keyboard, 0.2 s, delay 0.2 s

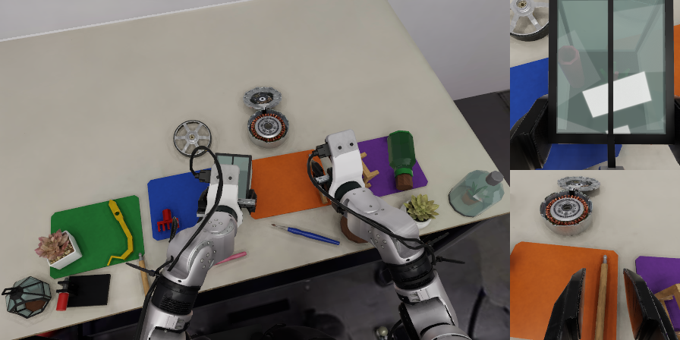R 134 622 362, -25 46 85, 96 -2 29, 34. L -47 656 314, 8 64 77, 100 -2 -9, 72. Camera 712, 0 88 48, 100 0 0

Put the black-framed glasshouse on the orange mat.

R> d1 r2 x1 L> d23 r1 w7 e2 x41
